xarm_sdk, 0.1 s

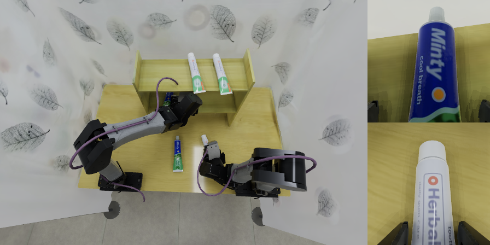R 161 -100 21, 78 25 -57, 32 -95 2, 34. L 349 17 195, 82 -10 -57, -13 -99 -1, 70. Camera -74 -3 896, 40 4 -92, 4 -100 -2
right.set_servo_cartesian([161.1, -100.2, 20.6, 177.6, -54.9, 20.6])
right.set_gripper_position(324)
left.set_servo_cartesian([348.9, 16.5, 195.0, -178.9, -55.5, -8.2])
left.set_gripper_position(663)

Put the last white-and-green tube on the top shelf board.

right.set_servo_cartesian([158.5, -122.5, 46.0, 166.5, -51.6, 28.6])
right.set_gripper_position(0)
left.set_servo_cartesian([285.6, 39.9, 197.1, -178.9, -53.8, -5.6])
left.set_gripper_position(666)
